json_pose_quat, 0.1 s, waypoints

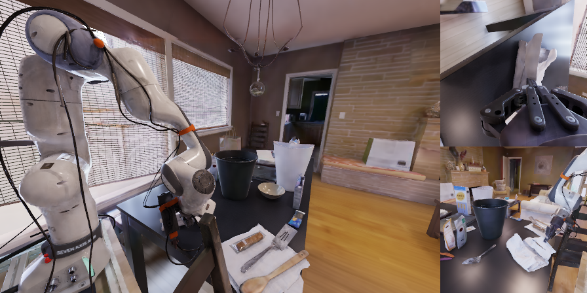R 323 -72 97, 14 64 -75, 14 74 66, 3. Camera 25 -601 544, 69 69 -23, 71 -71 1
{"arm": {"position": [0.323, -0.072, 0.097], "rotation": [0.042, 0.093, 0.931, 0.349], "gripper": 0.003}}

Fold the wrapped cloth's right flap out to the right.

{"arm": {"position": [0.334, -0.069, 0.094], "rotation": [0.047, 0.076, 0.924, 0.373], "gripper": 0.000}}
